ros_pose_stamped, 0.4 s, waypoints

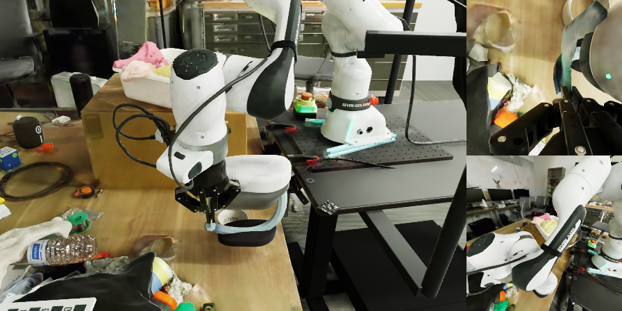R 467 434 170, -5 -16 -99, -100 -1 5, 8. Camera 496 1032 659, -11 -86 -50, -99 13 0
pose: {position: {x: 0.4675, y: 0.4341, z: 0.1703}, orientation: {x: 0.711, y: -0.698, z: 0.038, w: 0.075}}
gripper: {position: 0.0079}

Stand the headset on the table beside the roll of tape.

pose: {position: {x: 0.4893, y: 0.4598, z: 0.1361}, orientation: {x: 0.695, y: -0.712, z: 0.042, w: 0.086}}
gripper: {position: 0.0000}
